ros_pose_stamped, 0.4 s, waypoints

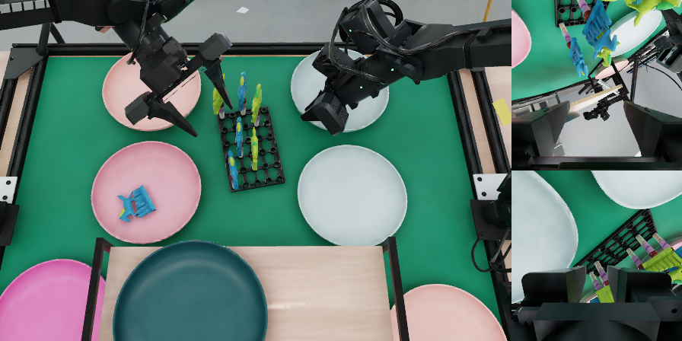R 184 -118 70, -8 69 -72, -82 37 44, 24. L 113 53 179, -60 -61 -52, 44 -79 42, 67. Camera -220 -14 749, 39 -1 -92, -1 -100 0
right_pose: {position: {x: 0.1840, y: -0.1179, z: 0.0701}, orientation: {x: -0.446, y: 0.814, z: 0.344, w: 0.140}}
right_gripper: {position: 0.0238}
left_pose: {position: {x: 0.1130, y: 0.0530, z: 0.1793}, orientation: {x: 0.862, y: 0.123, z: -0.392, w: 0.297}}
left_gripper: {position: 0.0670}

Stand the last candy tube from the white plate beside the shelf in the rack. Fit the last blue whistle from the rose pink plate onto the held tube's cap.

right_pose: {position: {x: 0.2242, y: -0.1471, z: 0.0704}, orientation: {x: -0.289, y: 0.912, z: 0.288, w: 0.030}}
right_gripper: {position: 0.0240}
left_pose: {position: {x: 0.0889, y: 0.0984, z: 0.1459}, orientation: {x: 0.927, y: -0.077, z: -0.291, w: 0.222}}
left_gripper: {position: 0.0683}
